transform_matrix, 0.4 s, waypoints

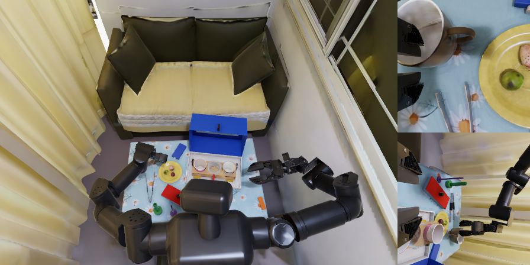R 331 -248 252, -4 95 -32, 100 4 1, 36. L 518 341 58, 16 21 -96, -96 24 -11, 25. Camera -143 45 1392, 54 -3 -84, -5 -100 1
right matrix: -0.020 0.999 -0.040 0.331 0.318 0.045 0.947 -0.248 0.948 0.006 -0.318 0.252; gripper: 0.036
left matrix: -0.213 -0.964 0.159 0.518 -0.947 0.244 0.209 0.341 -0.241 -0.106 -0.965 0.058; gripper: 0.025

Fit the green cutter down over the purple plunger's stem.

right matrix: -0.020 0.999 -0.041 0.331 0.317 0.045 0.947 -0.248 0.948 0.006 -0.318 0.252
left matrix: -0.211 -0.965 0.155 0.515 -0.947 0.241 0.211 0.340 -0.241 -0.102 -0.965 0.069; gripper: 0.028
